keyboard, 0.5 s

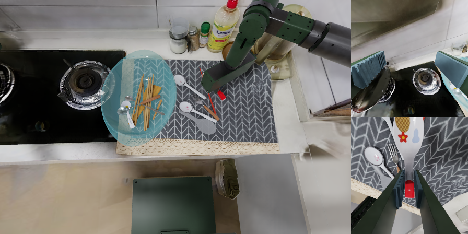R 172 571 283, 1 100 0, 85 -1 53, 15. L -366 263 220, -5 36 93, 95 31 -7, 86. Camera 682, 3 96 29, 100 -3 0

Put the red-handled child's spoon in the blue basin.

R> a2 r22 x15
